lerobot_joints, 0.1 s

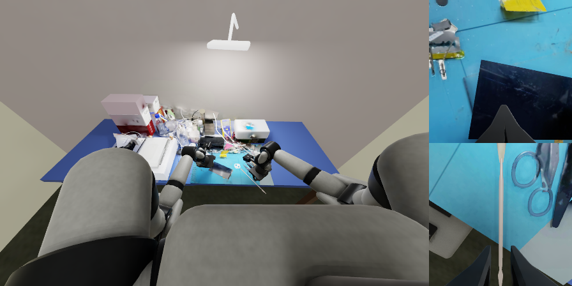R joints -14 34 -37 -101 29 80 -3, 422 -165 49, 2 3 -100, 59 -81 -1, 15. L joints 1 11 -12 -96 18 63 -15, 521 76 45, 34 -45 -82, -30 -88 36, 0. Torso joints 720. Base. Camera 62 61 698, 70 0 -72, 0 -100 0
{"right_j1.pos": -14.0, "right_j2.pos": 33.9, "right_j3.pos": -36.6, "right_j4.pos": -101.3, "right_j5.pos": 28.8, "right_j6.pos": 80.4, "right_j7.pos": -3.2, "right_grip.pos": 17, "left_j1.pos": 0.9, "left_j2.pos": 11.5, "left_j3.pos": -11.8, "left_j4.pos": -95.8, "left_j5.pos": 17.8, "left_j6.pos": 63.2, "left_j7.pos": -14.5, "left_grip.pos": 0, "t1.pos": 720.0, "forward.pos": 0.0, "left.pos": 0.0, "turn_left.pos": 0.0}

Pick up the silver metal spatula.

{"right_j1.pos": -15.0, "right_j2.pos": 32.5, "right_j3.pos": -37.3, "right_j4.pos": -99.0, "right_j5.pos": 28.8, "right_j6.pos": 80.3, "right_j7.pos": -3.0, "right_grip.pos": 18, "left_j1.pos": -0.6, "left_j2.pos": 10.4, "left_j3.pos": -11.9, "left_j4.pos": -92.9, "left_j5.pos": 17.3, "left_j6.pos": 62.9, "left_j7.pos": -15.1, "left_grip.pos": 0, "t1.pos": 720.0, "forward.pos": -0.1, "left.pos": 0.2, "turn_left.pos": 0.0}
